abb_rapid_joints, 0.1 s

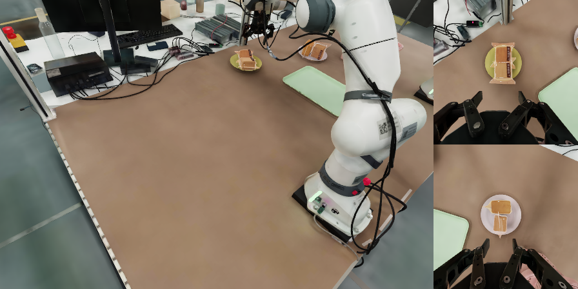R joints 0 22 22 -108 -13 130 9, 590 -313 161, 1 -3 -100, 34 -94 3, 61. L joints -14 42 -15 -76 11 127 5, 709 208 179, 13 -9 -99, -56 -83 1, 88. Camera -61 1135 766, 47 -46 -76, -63 -77 8
T_ROB_R: MoveAbsJ [0.2,22.3,22.0,-108.3,-13.3,129.8,8.9], vmax, fine, tool0;
T_ROB_R: g_MoveTo 60.6;
T_ROB_L: MoveAbsJ [-13.9,41.9,-14.5,-76.4,10.9,126.6,5.0], vmax, fine, tool0;
T_ROB_L: g_MoveTo 87.8;

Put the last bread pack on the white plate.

T_ROB_R: MoveAbsJ [-2.6,15.8,23.8,-115.2,-8.4,130.5,4.6], vmax, fine, tool0;
T_ROB_R: g_MoveTo 60.3;
